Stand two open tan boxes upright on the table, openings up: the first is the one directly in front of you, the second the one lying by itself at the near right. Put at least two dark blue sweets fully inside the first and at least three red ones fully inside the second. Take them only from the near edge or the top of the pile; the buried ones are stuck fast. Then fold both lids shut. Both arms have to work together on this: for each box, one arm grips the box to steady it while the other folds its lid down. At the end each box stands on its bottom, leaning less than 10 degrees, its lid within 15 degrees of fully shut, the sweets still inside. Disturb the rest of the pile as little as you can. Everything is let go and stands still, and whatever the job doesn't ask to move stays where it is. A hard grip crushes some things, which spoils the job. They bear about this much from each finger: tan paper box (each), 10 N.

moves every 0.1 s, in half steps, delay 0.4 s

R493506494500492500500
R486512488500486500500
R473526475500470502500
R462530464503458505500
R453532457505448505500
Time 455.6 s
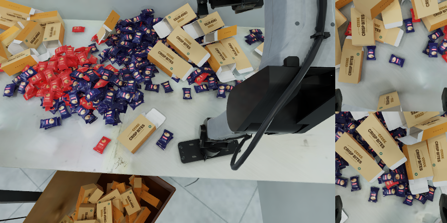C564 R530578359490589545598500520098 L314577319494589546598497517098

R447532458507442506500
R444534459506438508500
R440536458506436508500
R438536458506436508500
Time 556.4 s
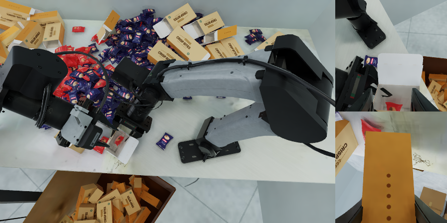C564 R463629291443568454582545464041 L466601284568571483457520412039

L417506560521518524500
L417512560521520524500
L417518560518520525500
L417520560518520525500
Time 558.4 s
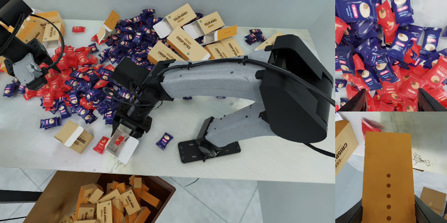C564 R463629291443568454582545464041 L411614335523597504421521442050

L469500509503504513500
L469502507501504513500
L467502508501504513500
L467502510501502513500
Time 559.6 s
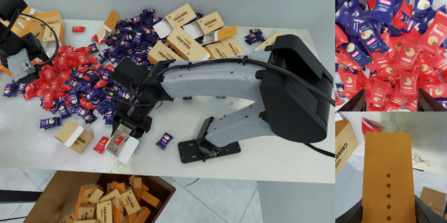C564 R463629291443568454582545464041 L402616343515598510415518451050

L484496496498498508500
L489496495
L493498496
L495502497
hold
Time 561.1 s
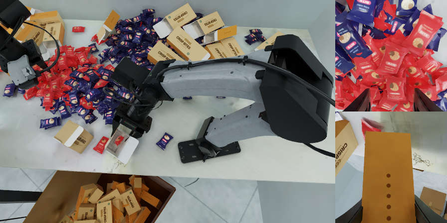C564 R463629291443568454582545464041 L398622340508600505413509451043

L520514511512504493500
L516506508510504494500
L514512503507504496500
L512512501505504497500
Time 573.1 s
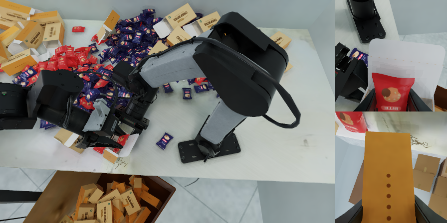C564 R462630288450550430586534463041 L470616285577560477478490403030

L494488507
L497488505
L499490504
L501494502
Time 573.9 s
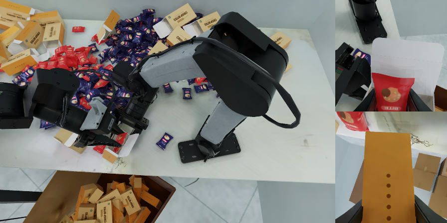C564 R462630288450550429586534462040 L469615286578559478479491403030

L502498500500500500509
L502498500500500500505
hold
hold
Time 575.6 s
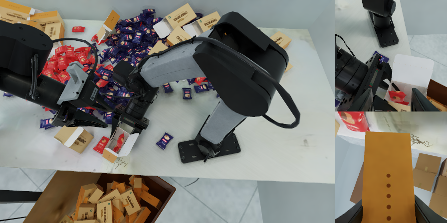C564 R462630288449550430586534462040 L463596294575564487488494401039

L423528534481446520500
L425528535481444520500
L425532537481444520500
L424536532480444522500
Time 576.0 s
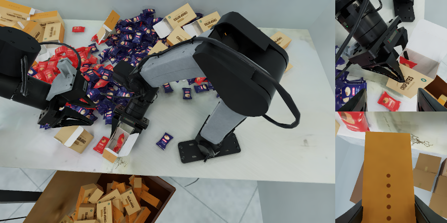C564 R462630288449550430586534462040 L451602299568574497513485402050

L421536534480444522500
L420536531480444522500
L418534531478444521500
L417536528478444521500
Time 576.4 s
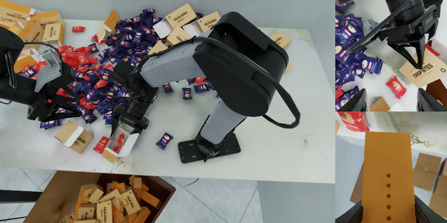C564 R462630288449550430586534462040 L441604305562578509539480410050

L417536528478444521500
L415538526480444522500
L413536526480444524500
L414536524480446524500
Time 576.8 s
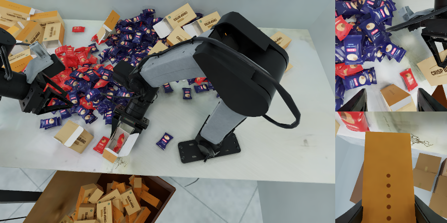C564 R462630288449550430586534462040 L431606312553583518562477425050

L414534524478444523500
L415532526480444522500
L419530527480446522500
L440528516483460518500
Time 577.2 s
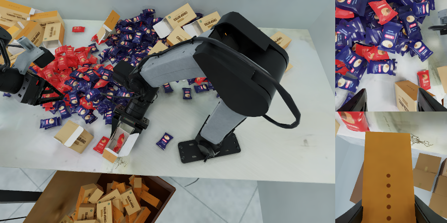C564 R462630288449550430586534462040 L421609318541588524581477446050

L447530513483464518500
L452534511483468518500
L454536509483470518500
L454532509485472517500
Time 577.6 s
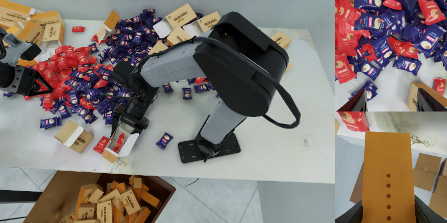C564 R462630288449550430586534462040 L410610323529592526593480470050

L460530504485474517500
L464528503488478515500
L468528504488480515500
L473528499488486515500
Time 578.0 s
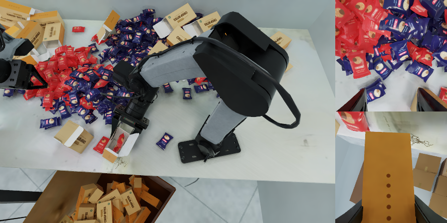C564 R462630288449550430586534462040 L404611326522594526597482485050

L475528500488486514500
L473528499488486514500
L471528501488484515500
L473526499488488514500
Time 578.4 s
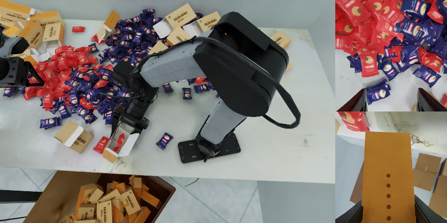C564 R462630288449550430586534462040 L401612328517595525599484494050

L480526497490490514500
L484524492491494512500
L485524492491496512500
L485524492491496512500
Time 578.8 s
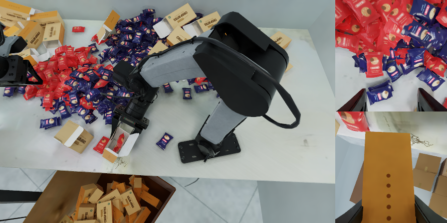C564 R462630288449550430586534462040 L399613329515596525599485500050

L488524491491496512500
L489520493491496510500
L493512494494498507500
L497504497
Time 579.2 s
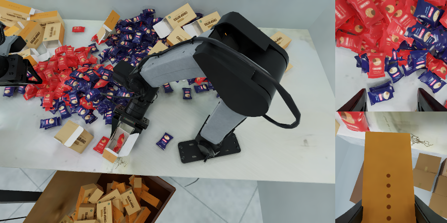C564 R462630288449550430586534462040 L398613329513596524599486502050

hold
hold
hold
hold
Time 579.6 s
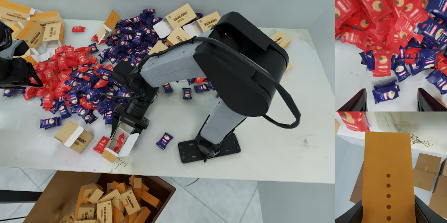C564 R462630288449550430586534462040 L397616328508597521599491504050

L500510502497502505500
L499520506493504511500
L498532510490504516500
L494540507486506521500
L491546504489508520500
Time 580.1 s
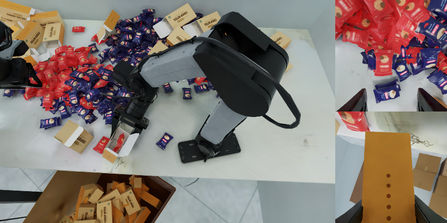C564 R462630288449550430586534462040 L396616328508598520600491504050

L489548503489508518500
L487548501493506513500
L489550501496506507500
L491550502497506505500
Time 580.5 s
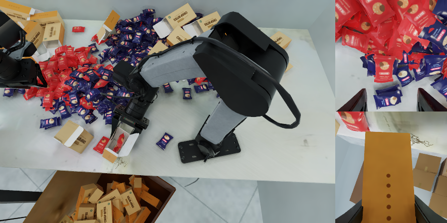C564 R462630288449550430586534462040 L397620331502599517600497504050

L491552502497506503500
L495540505
L493540504
L493536504
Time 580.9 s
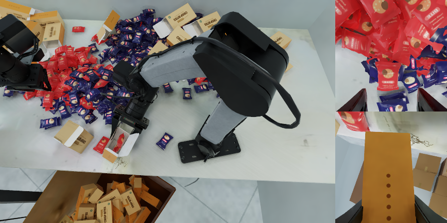C564 R462630288449550430586534462040 L396626331497599513600503503050

L491536502
L492536500
L492534500
L492532500
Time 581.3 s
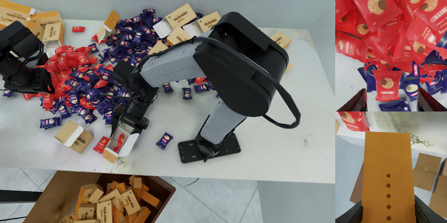C564 R462630288449550430586534462040 L396631332497599514600503502050

L492532500
L490534498
L490530498
L489524495
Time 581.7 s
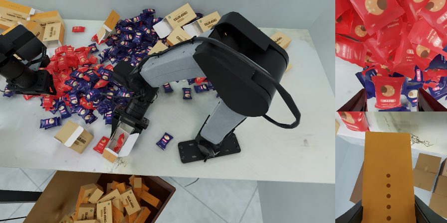C564 R462630288449550430586534462040 L396634332497599513600503502050

L491520496
L489518495
L489518493
L489518493
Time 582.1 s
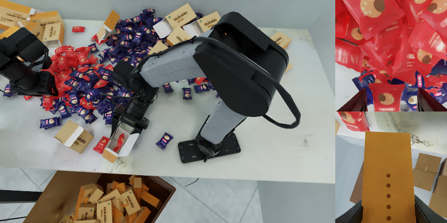C564 R462630288449550430586534462040 L396636333497599514600503502050

L491514496
L495508497
L498504500
hold
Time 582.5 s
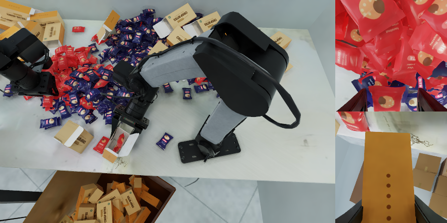C564 R462630288449550430586534462040 L396637333497599514600503502050

hold
hold
L500500500500498500473
L500500498500498500473
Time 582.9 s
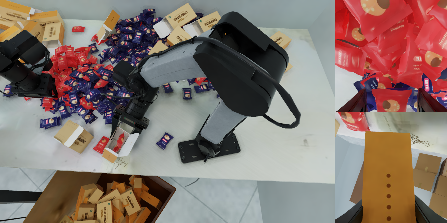C564 R462630288449550430586534462040 L395638333496599513600504501050

L500500500500498500485
L500500500500498500495
L500500500500500500495
L500500500500500500495
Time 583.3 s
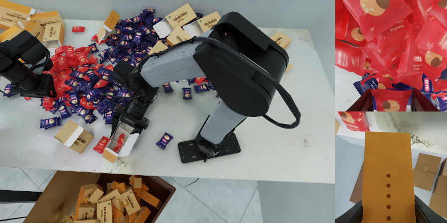C564 R462630288449550430586534462040 L395638333496599513600504500034

L500498500500500500505
hold
R501500502502502499500 L500480498
R501500502507504496500 L503460497
R503500505512506493500 L512434486505508497500
R504504507515508489500 L522412479508518492500
R504510507513508489500 L518420478508518492500
R506512510514508487500 L531420469514530487500
R506514510516510485500 L542428463517540482500
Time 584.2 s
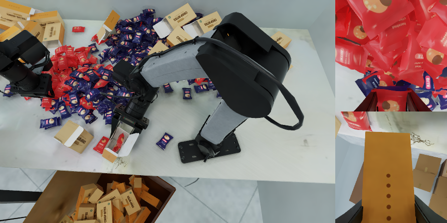C564 R462629288449550430586535463040 L395637332495599512600505500029

R508512510518510486500 L549436453519548480500
R507510512518510484500 L554442450518552478500
R507514512517510484500 L559444453519554474500
R507514512517510484500 L560446457521556472500
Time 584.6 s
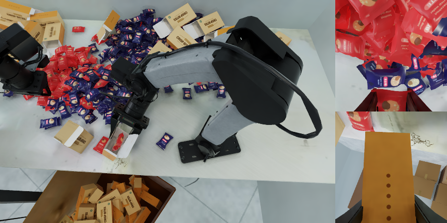C564 R462628289449556435586536463040 L397629329498599515600503492029

R505512514514510487500 L563444456521556472500
R503508513513510491500 L565442455521556472500
R501508513508508492500 L567440457522556470500
R499508510506506493500 L565442455521558472500
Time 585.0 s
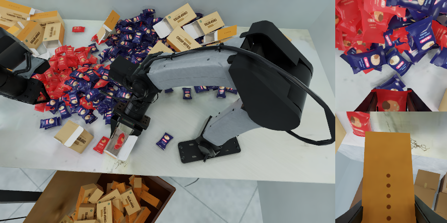C564 R463628289450563441586535464040 L403624321509597520595498469029

R500508508503504495500 L565442455522558470500
R498506508503504497500 L569440456522558470500
R499504506 L571442456522558470500
R499504506 L572442458522558469500
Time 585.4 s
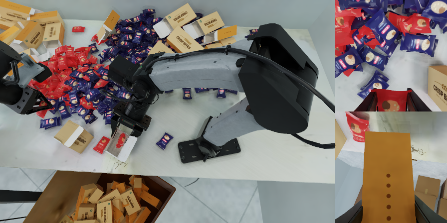C564 R464628290450567445587534463040 L410619314523594524584493446029

R499502504 L574446459522560469500
L574446459520560468500
L580444460520560468500
L582444461523560467500
